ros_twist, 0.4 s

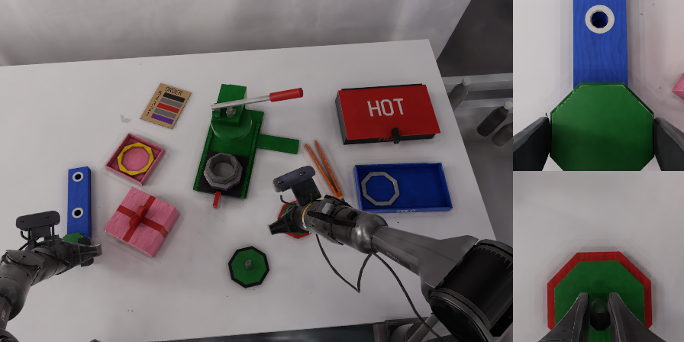R 272 -108 35, 37 11 -92, 30 -96 0, 12. L 228 364 48, 41 3 -91, 9 -100 1, 69. Camera -3 0 860, 42 -3 -91, -7 -100 0

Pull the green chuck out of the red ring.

right_twist: {linear: {x: 0.000, y: 0.000, z: 0.000}, angular: {x: 0.01, y: 0.01, z: 0.00}}
right_gripper: {position: 0.002}
left_twist: {linear: {x: 0.000, y: 0.000, z: 0.000}, angular: {x: 0.00, y: 0.00, z: 0.00}}
left_gripper: {position: 0.084}
